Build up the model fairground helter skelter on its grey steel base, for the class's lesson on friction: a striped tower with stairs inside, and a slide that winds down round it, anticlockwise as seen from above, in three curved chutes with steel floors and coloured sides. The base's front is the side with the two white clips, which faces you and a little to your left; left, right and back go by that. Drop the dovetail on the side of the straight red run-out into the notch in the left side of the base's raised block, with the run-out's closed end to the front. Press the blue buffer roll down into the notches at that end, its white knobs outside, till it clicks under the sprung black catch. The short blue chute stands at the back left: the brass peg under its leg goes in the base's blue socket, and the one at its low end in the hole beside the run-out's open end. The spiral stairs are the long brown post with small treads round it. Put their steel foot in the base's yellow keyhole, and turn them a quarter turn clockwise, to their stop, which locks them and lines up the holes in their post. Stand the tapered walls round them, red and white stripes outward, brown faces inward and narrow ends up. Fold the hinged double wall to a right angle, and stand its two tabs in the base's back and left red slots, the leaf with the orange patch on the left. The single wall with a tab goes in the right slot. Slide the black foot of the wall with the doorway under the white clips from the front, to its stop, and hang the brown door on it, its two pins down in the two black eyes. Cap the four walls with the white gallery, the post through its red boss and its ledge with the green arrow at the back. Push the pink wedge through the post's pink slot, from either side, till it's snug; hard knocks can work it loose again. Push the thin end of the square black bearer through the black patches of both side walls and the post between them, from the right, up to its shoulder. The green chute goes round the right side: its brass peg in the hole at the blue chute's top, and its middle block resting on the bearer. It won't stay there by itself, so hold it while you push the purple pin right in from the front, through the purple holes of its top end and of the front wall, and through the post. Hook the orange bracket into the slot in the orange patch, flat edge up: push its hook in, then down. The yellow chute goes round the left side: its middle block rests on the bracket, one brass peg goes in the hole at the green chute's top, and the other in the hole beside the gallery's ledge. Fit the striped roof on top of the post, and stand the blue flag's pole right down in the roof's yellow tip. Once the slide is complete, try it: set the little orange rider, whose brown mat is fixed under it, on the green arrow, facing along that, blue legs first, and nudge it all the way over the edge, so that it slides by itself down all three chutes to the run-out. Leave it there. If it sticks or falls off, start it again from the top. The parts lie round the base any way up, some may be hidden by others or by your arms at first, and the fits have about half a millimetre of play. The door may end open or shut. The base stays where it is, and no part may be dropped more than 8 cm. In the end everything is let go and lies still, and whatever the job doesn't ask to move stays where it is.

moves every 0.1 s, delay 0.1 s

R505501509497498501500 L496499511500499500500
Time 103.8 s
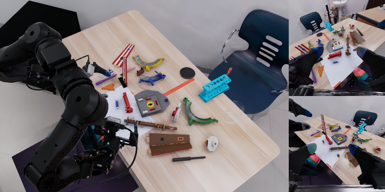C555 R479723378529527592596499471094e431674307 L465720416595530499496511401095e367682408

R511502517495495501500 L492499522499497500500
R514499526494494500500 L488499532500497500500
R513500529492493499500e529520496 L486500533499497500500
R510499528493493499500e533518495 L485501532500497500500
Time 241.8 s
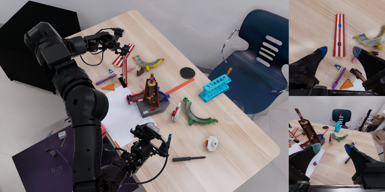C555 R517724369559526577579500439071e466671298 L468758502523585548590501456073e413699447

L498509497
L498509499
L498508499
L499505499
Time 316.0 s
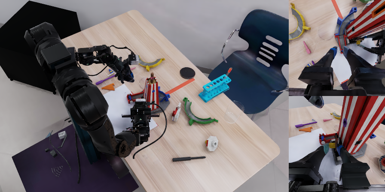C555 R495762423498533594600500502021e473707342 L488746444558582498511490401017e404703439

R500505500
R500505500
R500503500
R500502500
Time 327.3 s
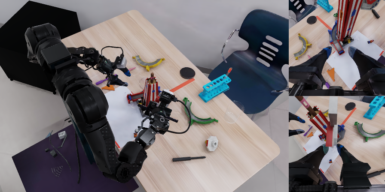C555 R512732400502563577591530473023e479694316 L484737436578562487479506402055e390697441

R464485500501496510490 L489494491504510492524
R466488502501496510490 L490495492504510494510
R465491505501495511490 L490495492505510493500
R464494507500496512490 L490494492505510492500
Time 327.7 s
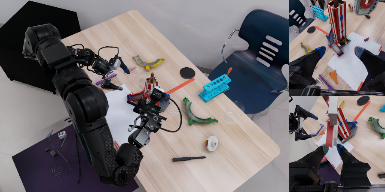C555 R499726401490561578588543478023e477691312 L481734433582553479467515407084e386693443

R466496508500496511490 L490495491504509494500
R465499510501496510490 L489494490505511492500
R466501512502497510490 L489491487506514489500
R469503512502497509490 L486492486506515489500
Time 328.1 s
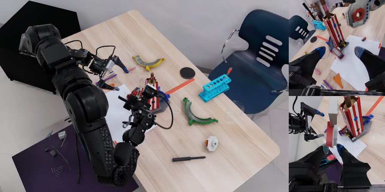C555 R487725404479559578582554481023e476692313 L479730429586542470457528414084e383689444

R475504510501497507490 L486493486506515490500
R481504508501498505490 L486493487506514490500
R485504507501499504490e490509507 L488492488506514489500
R491503505e491507505 L491497493503508494500
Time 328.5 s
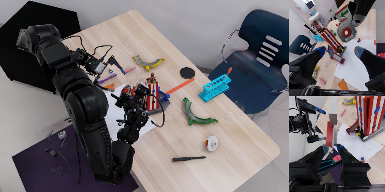C555 R478726407471556578578561485023e473695315 L474725423584531455446543428084e382686446

R495502502 L494498495503506496500
L494495493504508494500
L497497491503507494500
L502500493502504496500
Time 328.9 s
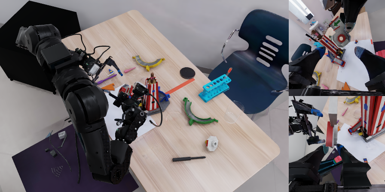C555 R476726408470555578577562485023e472696316 L471724420581526448442551436084e382684448

L504499495501503498500
L506498495
L507500495
L508501495
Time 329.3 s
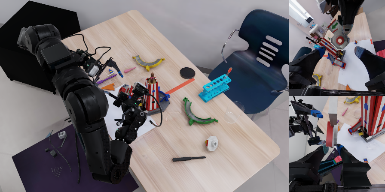C555 R476727408470555578577562485023e471696317 L472724418580525445441553439084e383686447

L507502497
L504501499
hold
hold
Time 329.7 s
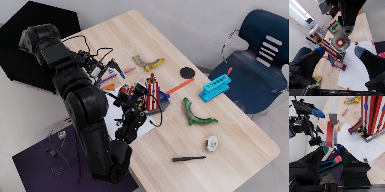C555 R476727408470555578577562485023e471696317 L474724417580524445442553439084e384688447

hold
L505502496
L509503492501499500500
L508501494
L508500494
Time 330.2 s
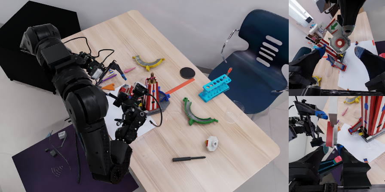C555 R476727408470555578577562485023e471697317 L476725415580525446442553439084e385689446

L508501495
L507501495
L507501496
L507501496
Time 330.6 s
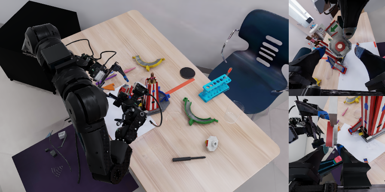C555 R476727408470555578577562485023e471697317 L478725413580525446442554439084e386692445

L505501497
L504500498
L503501498
L503501498
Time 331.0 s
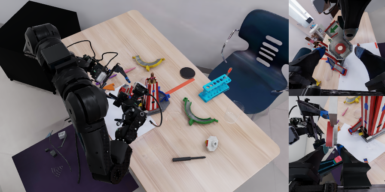C555 R476727408470555578577562485023e471697317 L480726412580525446442554439084e388693444

L503501498
L502500499500500500460
L501500500500500500460
L500500500500500500460
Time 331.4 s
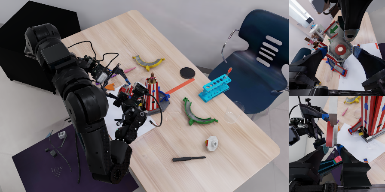C555 R476727408470555578577562485023e471697317 L481726412580525446442554439069e388694443

L500500500500500500460
L500500500500500500460
L500500500500500500460
hold
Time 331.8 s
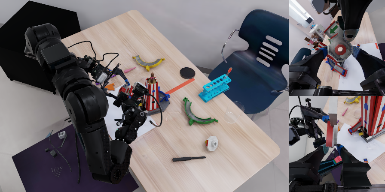C555 R476727408470555578577562485023e471697317 L481726412580525446442554439066e388694443

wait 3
R500500500500500500514
R500500500500500500513
R500500500500500500511
hold
hold
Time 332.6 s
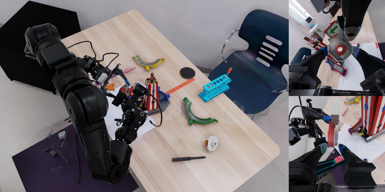C555 R476727408470555578577562486034e471696316 L481727412580525446442554439066e388694443

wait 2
R501497496
R503495492
R506490484
R508486478
R510485476501500497500
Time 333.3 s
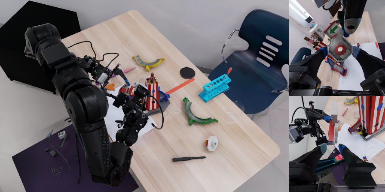C555 R478724404470554578576564485034e472693313 L481727412580525446442554439066e388694443

R511486478502501496500
R514489483505504492500e486484484 L505495501499497503490
R517491487508507488500e478489487 L509490501499495507490
R520492490510508487500 L514479502498493511490
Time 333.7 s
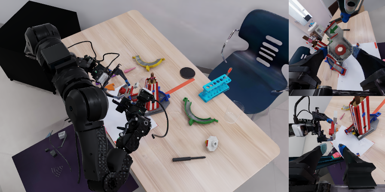C555 R484718397478552583581557486034e470686306 L481727412580529448441550437066e389694443

R521493492511506487500 L516473503498491513490
R524493495511506487500 L516469505499492513490
R526493496510507487500 L514468506500493514490e522503512
R527491498510508486500 L517469510501493514490e532501519
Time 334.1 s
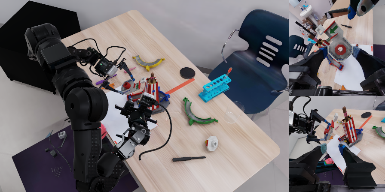C555 R492714394494540592589543487034e462685304 L486719414577546456439534428066e393696444

R527490500511507486500e498502501 L520470513502494513490
R526489501511507487500e504501501 L524473517503493513490
R525491502510506487500 L528472515502492512490
R525491504510507486500 L532475514501492512490
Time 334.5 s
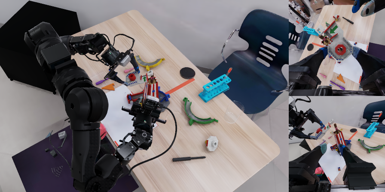C555 R502710394509526596594529483034e460686305 L490712418569562463440520423066e404697449

R527492506510508486500e507509508 L534479514501492512490
R523495506509507488500e513505505 L533484511501491513490e554479512
R518500504505504490500 L529488507501492512490e546475511
R512502503503503494500 L521491507502495508490
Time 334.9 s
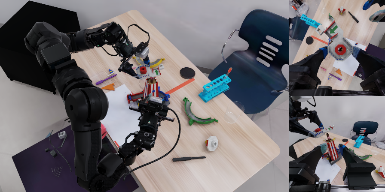C555 R512706396523508597596512476034e462691309 L502707423557577471448506415066e427693452

R512503503503503495500 L516494505502496507490
R511504503503503495500e511501502 L513499501501496509490
R508504501502502497500e513496498 L509499498500497506490e515482507
R504505501500500497500 L506501497500498504490e508482510
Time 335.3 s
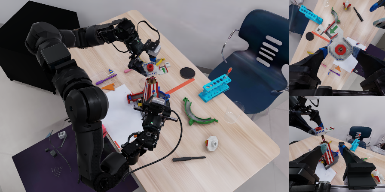C555 R516707397528501596596507472034e464693311 L508706424549584476453502412066e436688453

R505504501500501497500 L503504503502498504490
R506503501500501497500 L504505506502498504490
R503502501 L502506502
R501502501e507496497 L500508499e498490508
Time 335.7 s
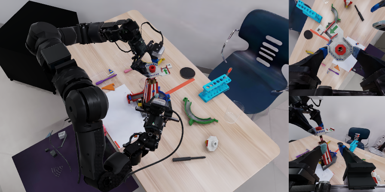C555 R518708397529500596596503471034e467692311 L509708425546586478456500410066e439683455

Re508494496 L499509499e497489509
L498507506
L500502506
L500501503
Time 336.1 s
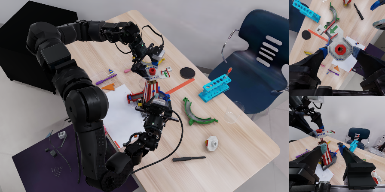C555 R518708398529500596596503471034e468692310 L509710424545586476454500411066e439681457

L500500502
hold
hold
hold
hold
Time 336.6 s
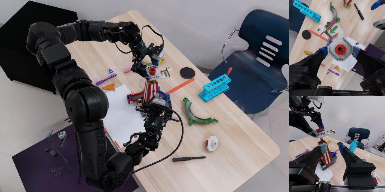C555 R518708398529500596596503471034e468691310 L509710424545586477455500411066e438681457

L500500502
L501500503500499499490
L501500502
Le499496503
Le500496503
hold
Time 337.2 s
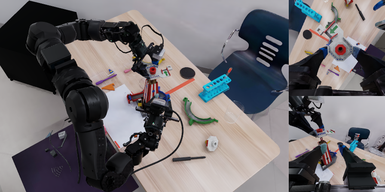C555 R518708398529500596596503471034e468691310 L510711425546586478455500410066e438681457

hold
hold
L500501500
L499503500
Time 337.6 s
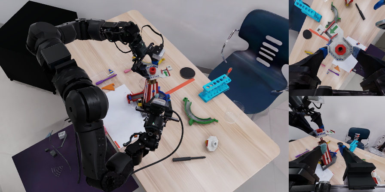C555 R518708398529500596596503471034e468691310 L510711425546586478456501410066e438680458

L499505500
L499506499
L499506499e499494504
L499506498e499493504
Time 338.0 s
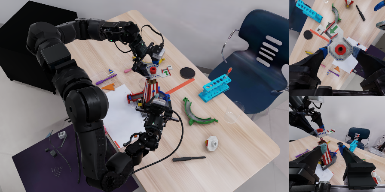C555 R518708398529500596596503471034e468691310 L510711425547585477456500410066e438680458

L498507501
L500506502
L499509501
L498508499
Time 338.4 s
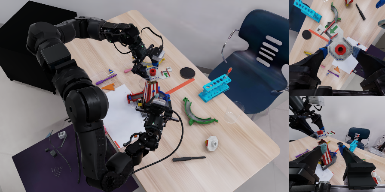C555 R518708398529500596596503471034e468691310 L510713425547585477456501410066e437679459

L498509499
L498510499
L498510499
L498511499
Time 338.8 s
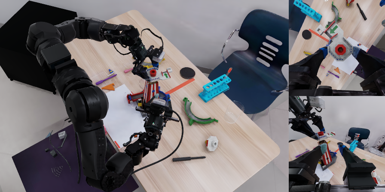C555 R518708398529500596596503471034e468691310 L510715425547585478456501410066e437680459

L498511499
L498510499
L498510499
L498511499
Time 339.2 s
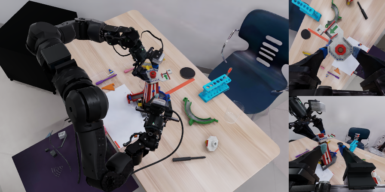C555 R518708398529500596596503471034e468691310 L510717425547585478456501410066e437680458

L498510498
L500500500500500500490
L500500500
hold
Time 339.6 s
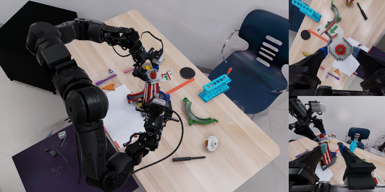C555 R518708398529500596596503471034e468691310 L511717425548585477456501410066e437681458

L499502499
L499503499500501502490
L499504498500502503490
L499506498
L499508498
L499508498
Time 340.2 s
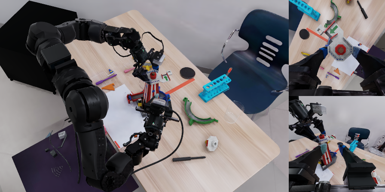C555 R518708398529500596596503471034e468691310 L510719425546586477455500410066e437681458

L500509498
L500510498
L500508498
L500507499
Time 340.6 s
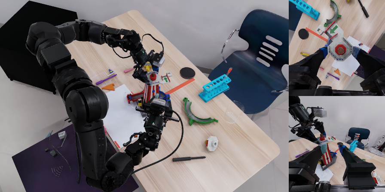C555 R518708398529500596596503471034e468691310 L510721425546586477455500411066e437682458

L500507499
L500508499
L500500500
hold
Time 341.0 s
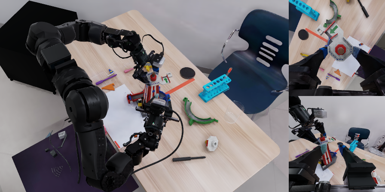C555 R518708398529500596596503471034e468691310 L511722425546585476454500411066e437682457

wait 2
L499503500500499500490
L499504501
L499505501
L499506500
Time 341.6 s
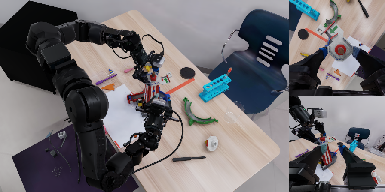C555 R518708398529500596596503471034e468691310 L511722425546585477455500411066e437682457

L499507500
L499508499
L500500500
L500500500
hold
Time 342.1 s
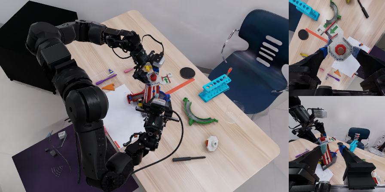C555 R518708398529500596596503471034e468691310 L511722425547585476455500411066e437682457

hold
L499503501
L498504502500499500490
L498506502
L499507501
L499508501
L499509500
